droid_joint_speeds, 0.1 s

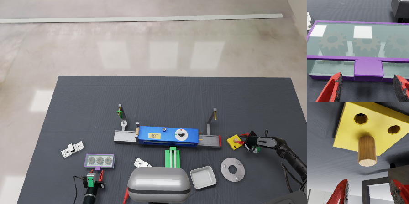R joints 17 106 -94 -153 41 -58, 446 -490 78, 37 44 -82, -77 64 -1, 42. L joints 36 106 -38 -34 -77 72, 263 347 58, 90 -1 -43, -2 -100 -1, 48. Camera 62 -3 1261, 48 2 -88, -1 -100 -2

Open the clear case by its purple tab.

[0.00, 0.00, 0.00, 0.00, 0.00, 0.00, 0.53, -0.05, 0.02, -0.04, -0.03, 0.02, 0.00, 0.47]
